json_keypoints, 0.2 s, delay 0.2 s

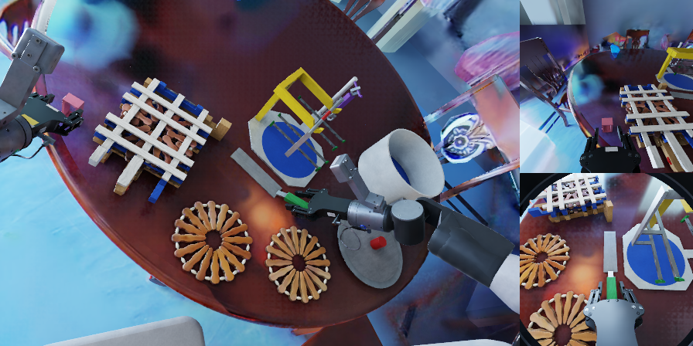R 388 -329 30, 49 41 -77, 64 -77 0, 41. L 567 164 81, 69 -48 -54, -57 -82 0, 46. Camera 136 197 697, 38 -51 -77, -22 -86 46
{"right": {"points": [328.5, -377.9, 121.7, 368.1, -305.0, 29.7, 407.3, -352.3, 29.6]}, "left": {"points": [483.7, 221.0, 145.1, 548.3, 136.5, 80.5, 585.7, 190.5, 80.7]}}

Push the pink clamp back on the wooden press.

{"right": {"points": [328.4, -377.9, 121.7, 367.9, -304.8, 29.7, 407.4, -352.5, 29.7]}, "left": {"points": [489.0, 219.8, 140.3, 553.9, 134.4, 77.1, 591.7, 188.9, 77.0]}}
